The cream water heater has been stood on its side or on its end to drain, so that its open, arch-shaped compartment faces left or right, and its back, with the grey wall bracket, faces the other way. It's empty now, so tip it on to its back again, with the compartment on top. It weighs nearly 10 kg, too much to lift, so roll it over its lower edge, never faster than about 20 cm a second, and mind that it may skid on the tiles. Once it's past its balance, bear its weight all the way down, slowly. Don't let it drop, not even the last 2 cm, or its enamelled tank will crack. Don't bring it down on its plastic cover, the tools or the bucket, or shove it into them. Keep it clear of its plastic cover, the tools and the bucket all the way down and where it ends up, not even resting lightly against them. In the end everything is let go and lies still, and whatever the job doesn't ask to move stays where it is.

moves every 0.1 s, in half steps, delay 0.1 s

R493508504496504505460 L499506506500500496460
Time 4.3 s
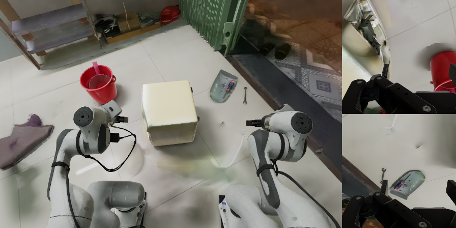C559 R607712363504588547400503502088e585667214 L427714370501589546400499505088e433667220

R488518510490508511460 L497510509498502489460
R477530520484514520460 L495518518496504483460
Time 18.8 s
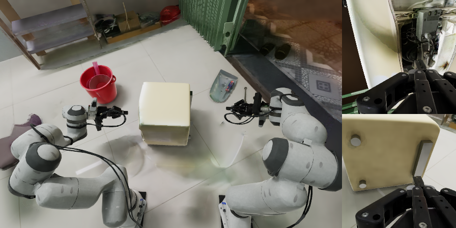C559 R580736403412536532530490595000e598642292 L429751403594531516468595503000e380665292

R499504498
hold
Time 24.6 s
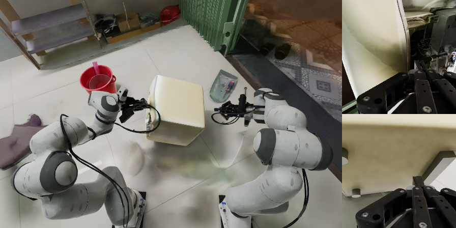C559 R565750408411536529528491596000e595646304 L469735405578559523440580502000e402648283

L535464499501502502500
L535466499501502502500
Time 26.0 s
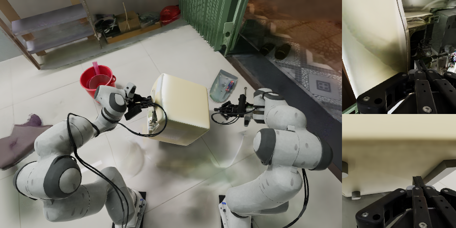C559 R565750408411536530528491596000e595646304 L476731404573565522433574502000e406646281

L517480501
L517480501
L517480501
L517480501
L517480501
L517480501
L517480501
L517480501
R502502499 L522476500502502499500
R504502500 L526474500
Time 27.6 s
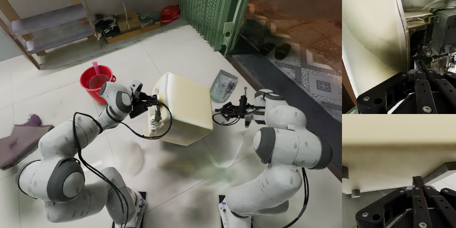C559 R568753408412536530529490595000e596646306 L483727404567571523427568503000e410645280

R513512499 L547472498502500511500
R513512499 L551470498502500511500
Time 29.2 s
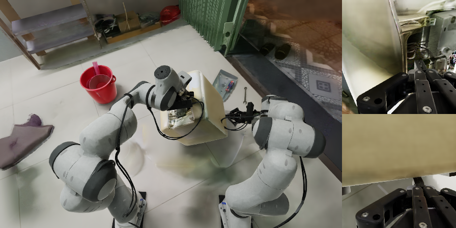C559 R583770407412537531529490595000e601654319 L522717401530592524405529505000e436640288

R509510499 L550494501503498515500
R509510499 L549496499501500516500
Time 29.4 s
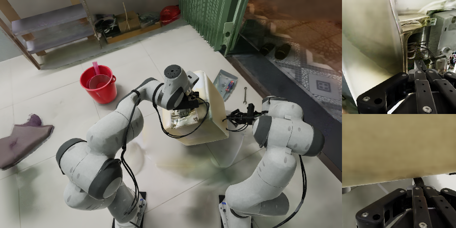C559 R586773407413538531529490595000e602656321 L528717401525594525403524505000e440641290

R510508501 L550496501502500518500
R508504502502498506500 L555494500502498518500
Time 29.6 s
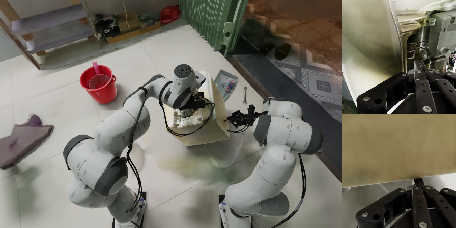C559 R587776407412537530529490595000e603657324 L533717401518595525402518505000e445641292

R511510502 L553494501502498518500
R514514503 L562494500501500516500
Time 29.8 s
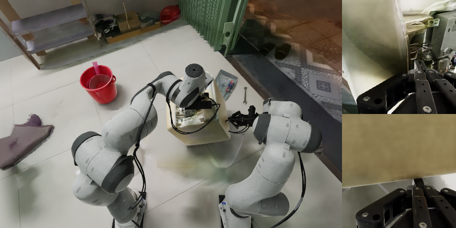C559 R589778407413538530529490595000e604659326 L538717401511596525401511505000e450643295

R512514504 L555494500501500513500
R509510503502498506500 L540492500502500511500
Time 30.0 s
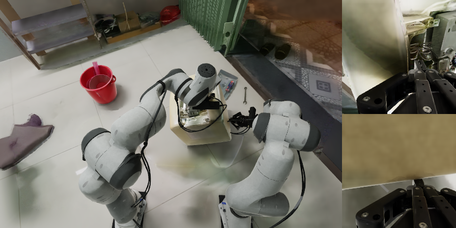C559 R591782407413538530529490595000e605661328 L544717400506597525400505505000e455644298

R508506505502498506500 L522482500501498509500
R506504506502498506500 L514472500500498507500
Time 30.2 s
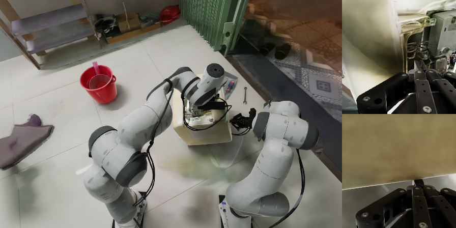C559 R593786406413539530529491595000e606664330 L547716400503597526400502505000e458645300

R504500507502498506500 L507458503
R500496507503498508500 L501452502
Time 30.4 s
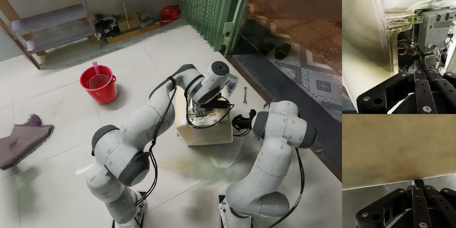C559 R594790406413540530529491595000e607666332 L548712400501597526400500505000e459646300

R497490509503498508500 L489444502501500502540
R494486509504498509500 L484438501501500502540
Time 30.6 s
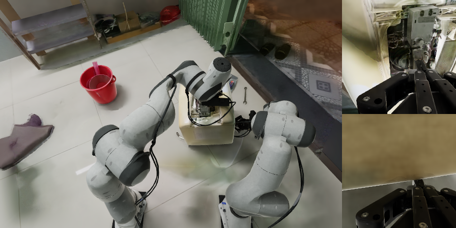C559 R595793406413540530528491595000e607668334 L547707400501597526400500505003e459646300

R492480510504498509500 L471436502500500500540
R489474509503500512500 L461438502500500500540
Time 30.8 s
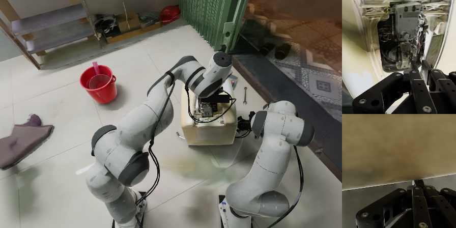C559 R596796406414541530528491595000e608670335 L545700401500597526400499504022e458645300

R488466510503500512500 L467458500500500500540
R486462511505498511500 L466466498502502499540
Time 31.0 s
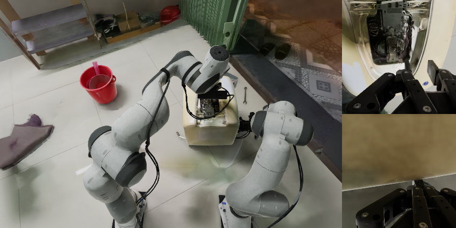C559 R597798406414541530529491595000e608671336 L540695401500597526400499504040e456644299

R486460511505498511500 L456466502502502499540
R486462511503498512500 L446462504502500499539
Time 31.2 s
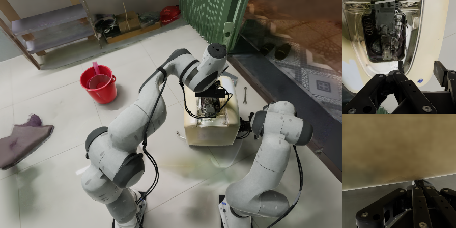C559 R597798406414541530529491595000e609671336 L536692401501596526400499505058e453643297

R486462511503498512500 L442466499500500500530
R486462511503498512500 L445476500500500500521
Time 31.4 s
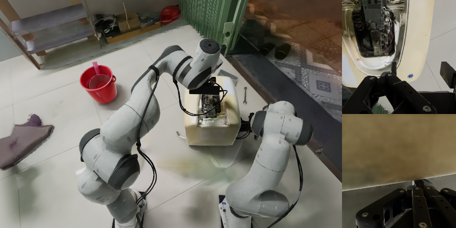C559 R597799406414541530529491595000e609672337 L530688401501596526400499505076e450643296

R483458511505498511500 L438474504500500500512
R483456511505498511500 L433474503
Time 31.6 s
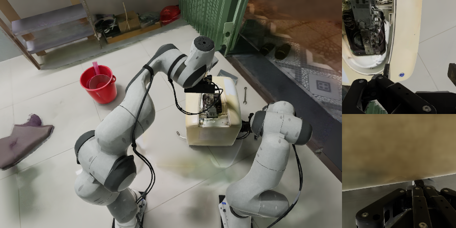C559 R597800406414541530528491595000e609673337 L524686402500597526400499504088e447642294

R483454511503498512500 L433480500
R483454511504498514500 L439486501
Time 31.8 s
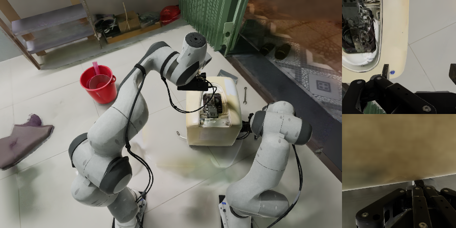C559 R597801406414542530528491595000e609673338 L517684402500597526400499504088e444641292

R482456512504498514500 L443488501
R482454512504500514500 L451490501
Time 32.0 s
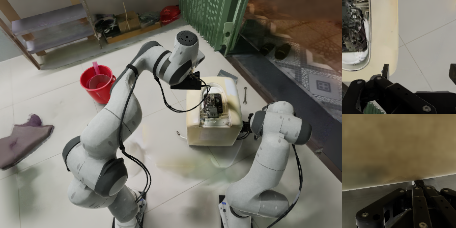C559 R597801406414541529528491595000e609673338 L511682403500597526400499504088e441641290

R482452512504500514500 L458492501
R482448512504498514500 L477494501
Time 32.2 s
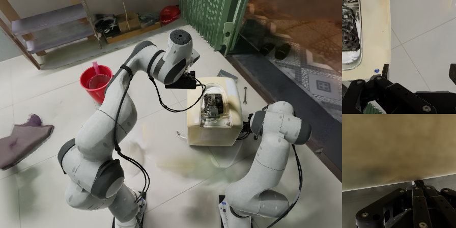C559 R597802406414542530529491595000e609674338 L506682403500597526400499504088e439641288

R482450512504498514500 L484494498
R482452512504498514500 L481494500
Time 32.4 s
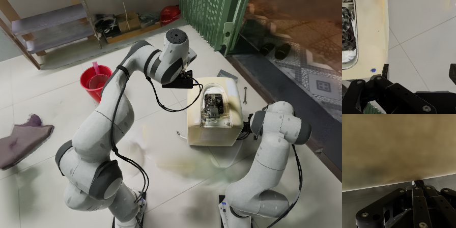C559 R597802406414541530529491595000e609674338 L505681403500597526400499505088e438640288

R482452512504498514500 L483494499
R482452512504498514500 L492496498
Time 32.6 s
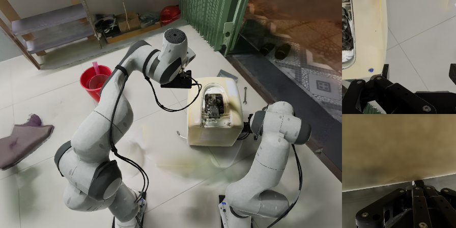C559 R597803406414541530529491595000e610674339 L503681403500597526400499504088e438640287

R482452512506498513500
R482452512506498513500
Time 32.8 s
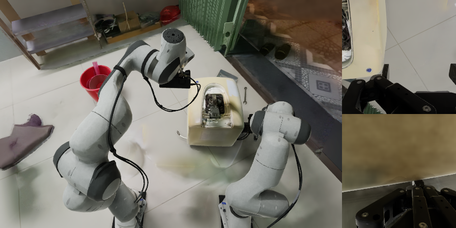C559 R598804406414542530529491595000e610675339 L503681403500597526400499505088e437640287

R483454511504498514500
R485454510504498514500
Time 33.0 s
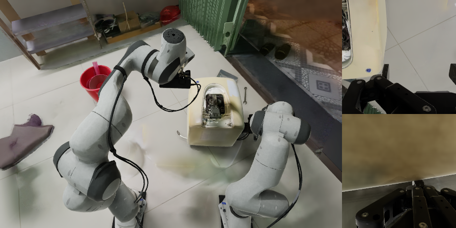C559 R598804406414541530529491595000e610675339 L503681403501597526400499505088e437640287

R487460509504498514500
R488464508503498512500
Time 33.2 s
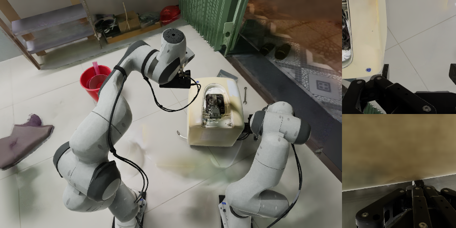C559 R598804406414541530529491595000e610676339 L503681403501597526400499505088e437640287

R490470507503498512500
R492474505504498509500
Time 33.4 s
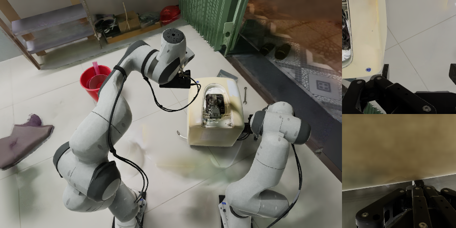C559 R598804406413539530529491595000e611676339 L503681403501597526400499505088e437640287

R492476505503498508500
R492476505502500506500
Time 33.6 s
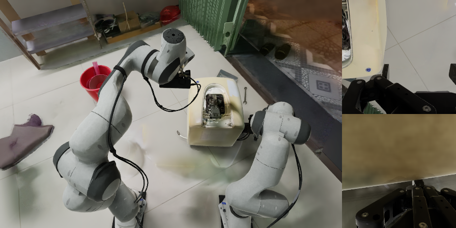C559 R598804406413539530528491595000e611676340 L503681403501596526400499505088e437640287

R492476505502500506500
R492476505502500506500
R492476505502500506500
R492476505502500506500
R492478505502500506500
R492478505502498506500
R492478505502498506500
R492478505502498506500
R492478505502498506500
R492478505502498506500
R492478505502498506500
R492478505502498506500
R494484506502498506500
R496490505502498506500
R499494506502500506500
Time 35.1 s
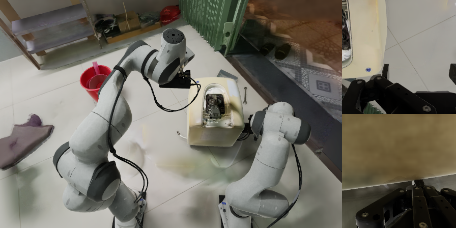C559 R598804406412538530528491595001e611677340 L503681403501596526400499505088e437640287

R503498505
R508498505
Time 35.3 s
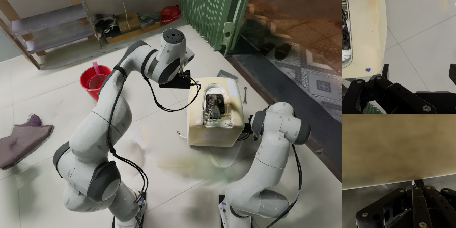C559 R598804406412537530529491595001e612677340 L503681403501596526400499505088e437640287

R512498504
R519498504
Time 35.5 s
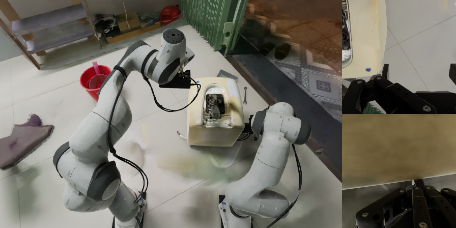C559 R598804406412536530529491595001e612678340 L503681403501596526400499505088e437640287

R524498504
R527498501
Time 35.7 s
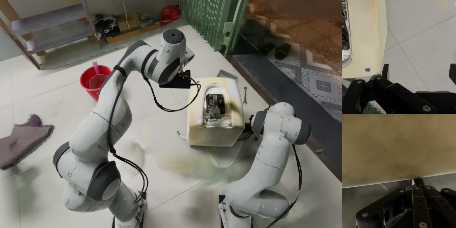C559 R599804406412536530529491595001e613678340 L503681403501596526400499505088e437640287

R500500500
R500500500
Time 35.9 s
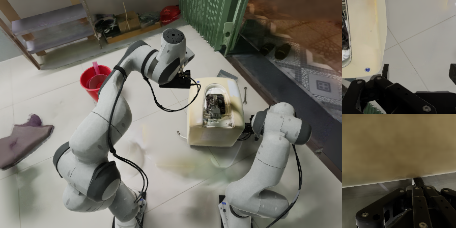C559 R600803407412535531529491595001e613678340 L503681403501596526400499505088e437640287

R481508496
R477514494
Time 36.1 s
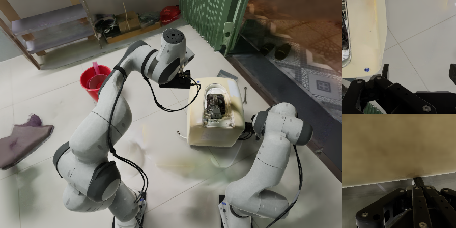C559 R601802407412536531530491595000e614678340 L503681403501596526400499505088e437640287

R480510494
R484506494
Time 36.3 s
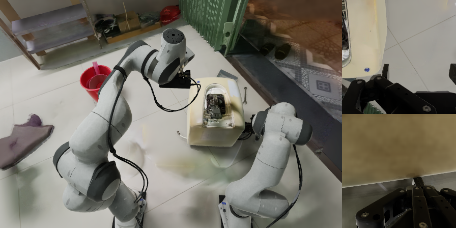C559 R600803407412536532530490595000e613678340 L503681403501596526400499505088e437640287

R487506494
R491506494
R497506495
R503506493
R510506493
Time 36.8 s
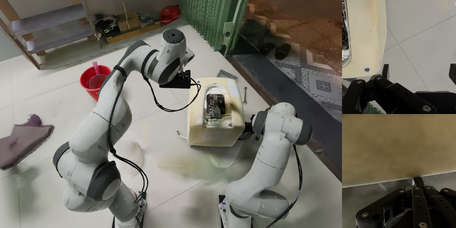C559 R601802407412536531530490595000e613678340 L503681403501596526400499505088e437640287

R517508494
R524514494
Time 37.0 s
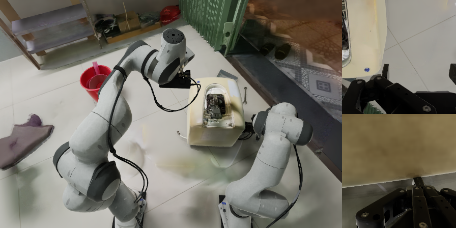C559 R601801407411534531530490595000e614678339 L503681403501596526400499505088e437640287

R532518491
R537520491
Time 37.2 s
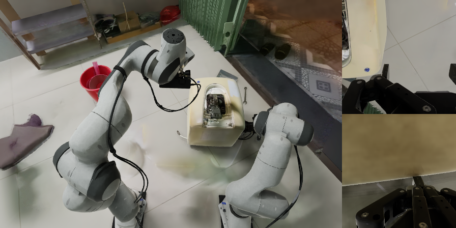C559 R604801407411534531529490595000e615678339 L503681403501596526400499505088e437640287

R543502489
R550486489
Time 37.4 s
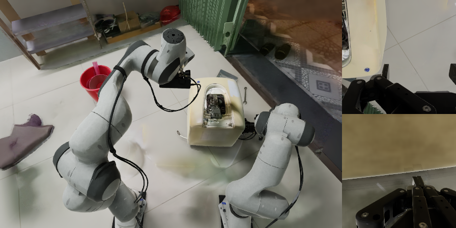C559 R607800407411534531529490595000e617678339 L503681403501596526400499505088e437640287

R551458479498500497540
R546440472498500497540
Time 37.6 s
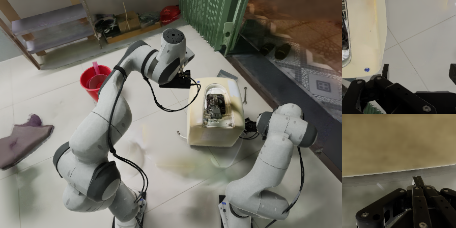C559 R612795406411534531530490595003e618676336 L503681403501596526400499505088e437640287

R533430467497500495540
R526430467497498495540
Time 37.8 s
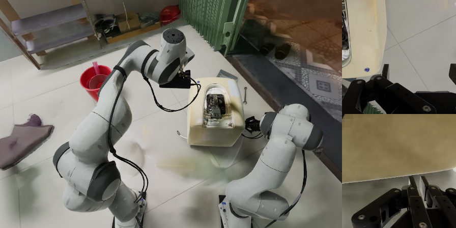C559 R616785403411534531530490595020e618670332 L503681403501596526400499505088e437640287

R516430466497498495540
R516430466498500497540
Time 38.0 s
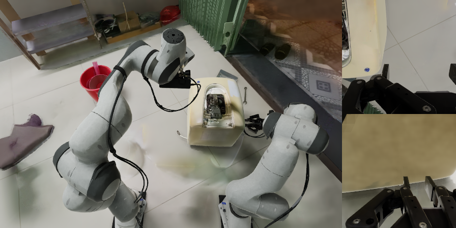C559 R617776400411534530529490595037e616664326 L503681403501596526400499505088e437640287

R512444471498500497540
R510460475498500497540
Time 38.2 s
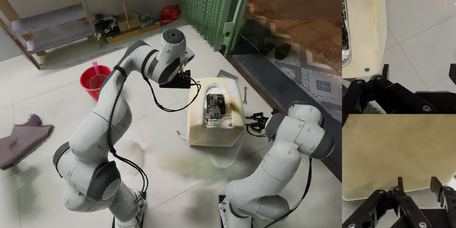C559 R618767398411534531529490595054e615659321 L503681403501596526400499505088e437640287

R507494486497500495534
R506512494497500495525
